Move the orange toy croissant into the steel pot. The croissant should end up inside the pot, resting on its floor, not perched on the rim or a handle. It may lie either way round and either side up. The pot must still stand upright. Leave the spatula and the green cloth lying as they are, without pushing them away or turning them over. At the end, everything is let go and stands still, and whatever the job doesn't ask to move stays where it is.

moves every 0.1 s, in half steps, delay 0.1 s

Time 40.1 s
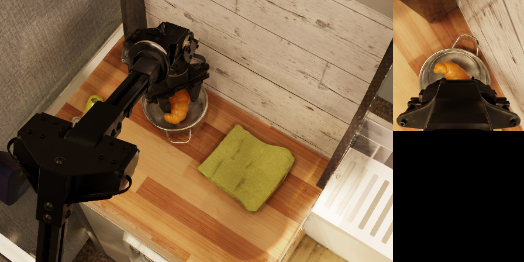C565 R497713361501600502410502456032

R499522494
R502510496500500502514
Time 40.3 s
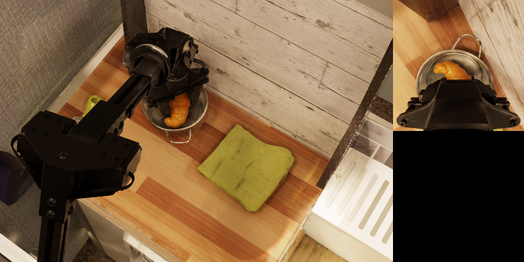C565 R497715361501600502410502456032

R502506496500500502508
R500504496500502502505
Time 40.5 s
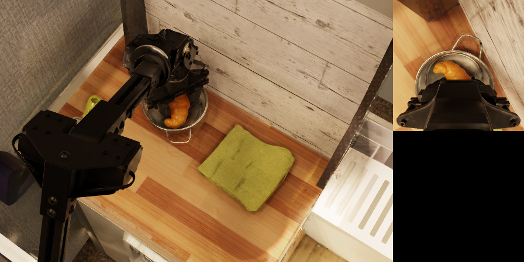C565 R497716361501600502410502456037

R500504496
R500504496
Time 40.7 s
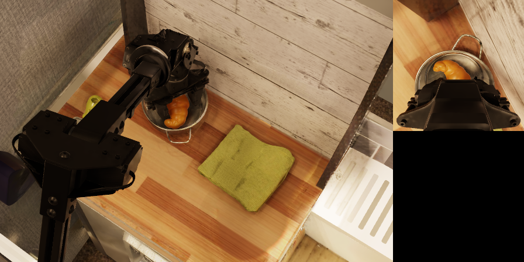C565 R497716361501600502410502456040

R502504496
R502490504
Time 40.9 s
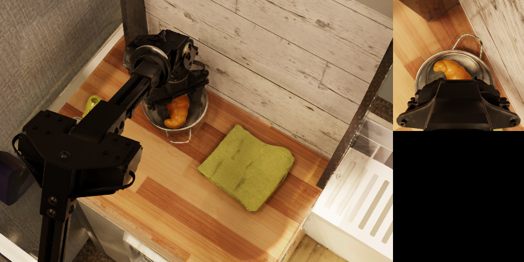C565 R496716361501600501410501456040

R503476510
R505458512
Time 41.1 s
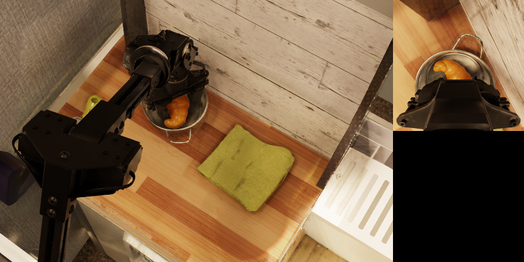C565 R496715361501600501410501456040

R503446508
R503414506
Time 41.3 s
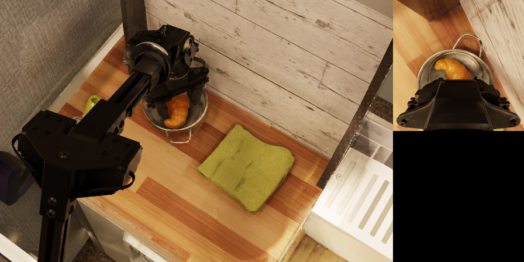C565 R496713361500600499410500456040

R503386506
R503420508
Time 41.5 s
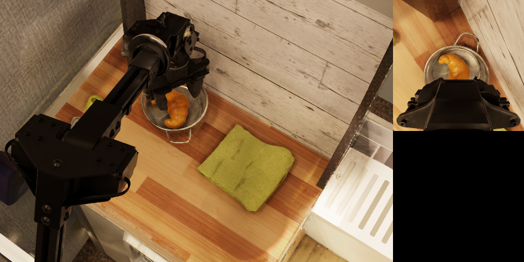C565 R496705361500600498410499456040

R501466506
R500494500
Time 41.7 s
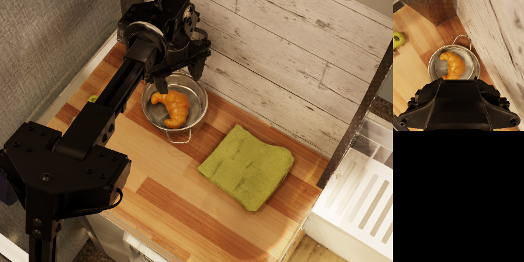C565 R497698362501600501410501456040

R500494500
R500496500
R498496500
R500496500
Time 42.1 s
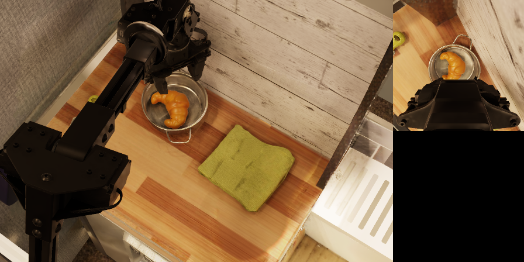C565 R497698361501600501410501456040

hold
R497494488
R492492481
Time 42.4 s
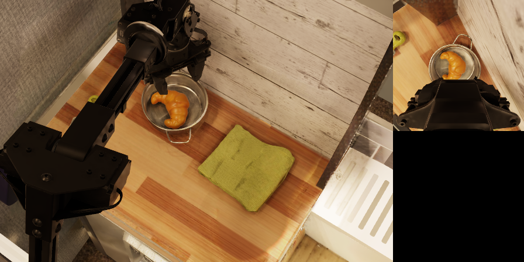C565 R497697361500600501410501456040

R492488481
R490492483
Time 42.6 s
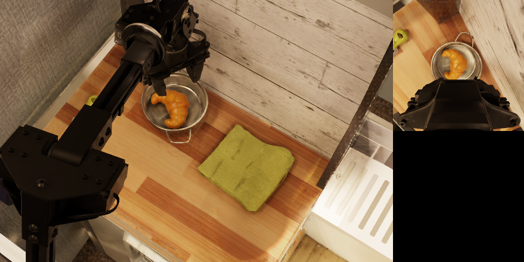C565 R496696360500600501410501456040

R493494485
R495494484
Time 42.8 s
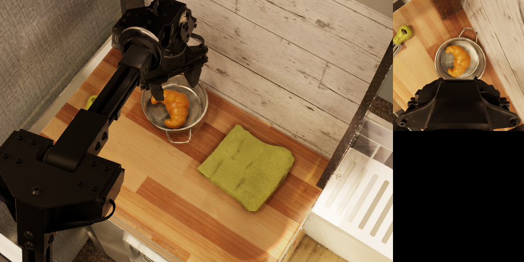C565 R496696357500600500410500456040

R495494486
R493494489
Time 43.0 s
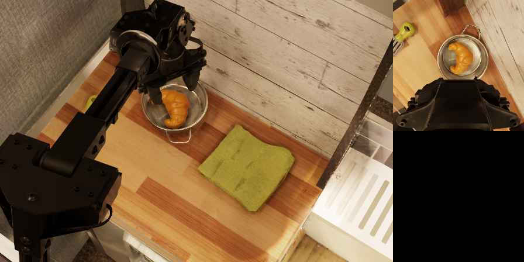C565 R495695356500600500410500456040

R495494492
R498498496
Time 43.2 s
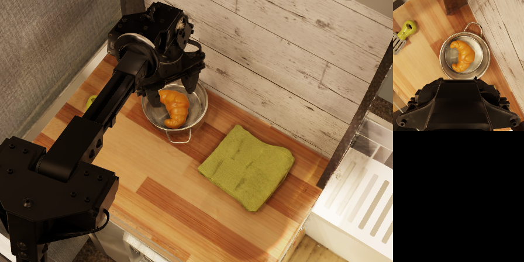C565 R495694355500600500410500456040

hold
hold
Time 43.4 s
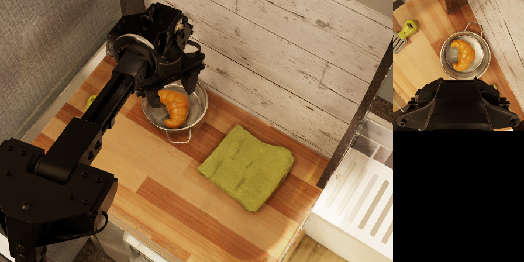C565 R495694354500600500410500456040

hold
hold
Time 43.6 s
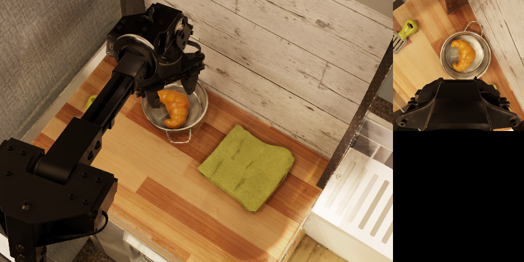C565 R495694354500600500410500456040

hold
hold
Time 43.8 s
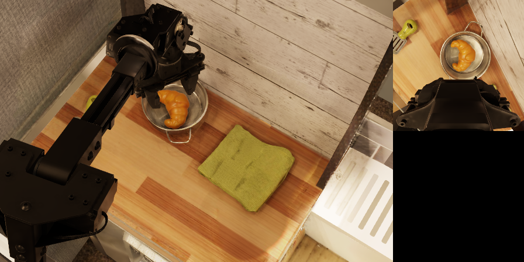C565 R495694354500600500410500456040

hold
hold
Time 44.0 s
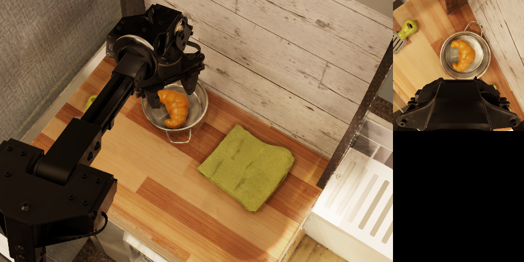C565 R495694354500600501410500456040

hold
hold
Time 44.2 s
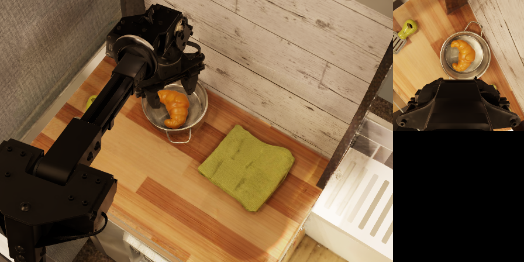C565 R495694354500600501410501456040

hold
hold
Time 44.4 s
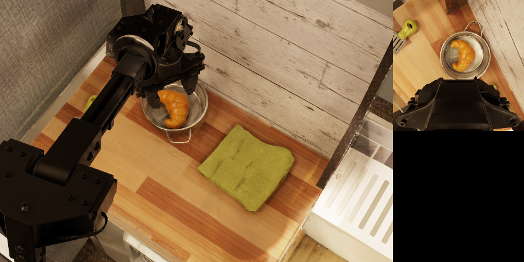C565 R495694354500600501410501456040

hold
hold
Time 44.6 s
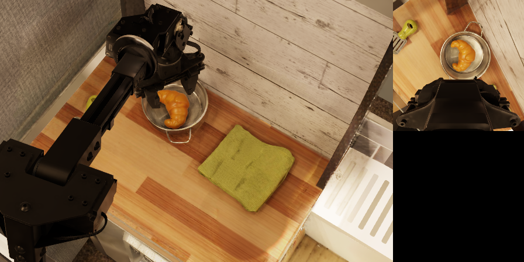C565 R495694354500600501410501456040

done
